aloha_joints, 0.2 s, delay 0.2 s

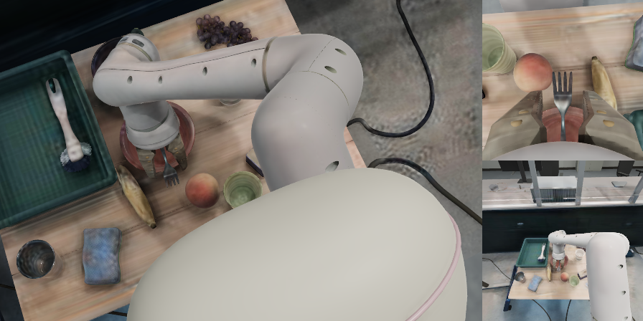R joints 6 48 43 79 -13 80 -126, 494 30 114, -40 4 -92, 10 99 0, 49. Camera 122 33 1277, 27 -12 -96, -41 -91 0
[0.106, 0.837, 0.744, 1.376, -0.222, 1.391, -2.196, 0.32]

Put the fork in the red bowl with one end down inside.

[0.095, 0.781, 0.759, 1.400, -0.226, 1.388, -2.182, 0.32]
